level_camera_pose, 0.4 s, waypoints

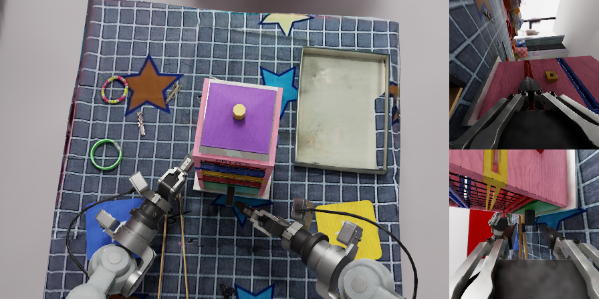R 41 1075 173, -70 50 51, 55 83 -7, 51. L -57 1059 292, 58 0 81, 0 -100 0, 0. Camera 1155, 0 96 27, 100 0 0
R510769293430550551555583493051 L486765323558500581500400500000

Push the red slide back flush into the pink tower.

L487765323558500581500400500000
